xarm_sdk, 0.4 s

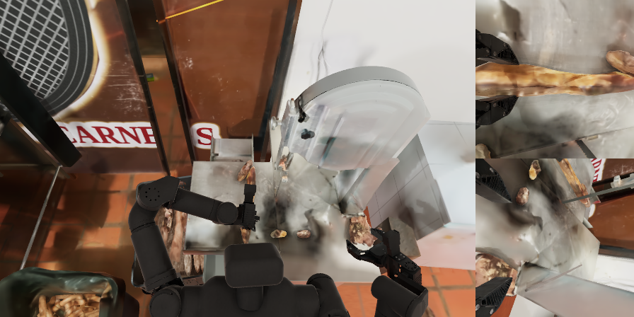R 270 -434 674, 74 31 -60, 40 -92 2, 108. L 374 -10 549, 32 -3 -95, -10 -100 -1, 50. Camera -96 40 1735, 55 -1 -83, 1 -100 1
right.set_servo_cartesian([269.6, -434.4, 673.9, 177.7, -53.3, 25.5])
right.set_gripper_position(850)
left.set_servo_cartesian([374.3, -9.9, 548.8, -179.7, -19.0, -5.8])
left.set_gripper_position(392)

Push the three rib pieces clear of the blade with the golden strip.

left.set_servo_cartesian([372.3, -7.3, 547.4, -179.9, -18.9, 5.4])
left.set_gripper_position(71)
